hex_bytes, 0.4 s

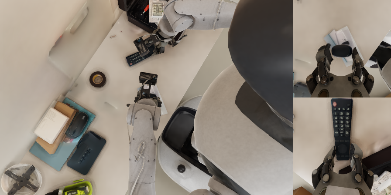R 19 940 376, -38 91 -19, -45 0 89, 44. L 13 924 154, 8 91 41, 99 -1 -17, 62. Camera 954, 0 99 17, 100 0 0

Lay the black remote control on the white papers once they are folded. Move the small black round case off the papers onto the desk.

800800800800800800FFF9295818517877FD8FED2E
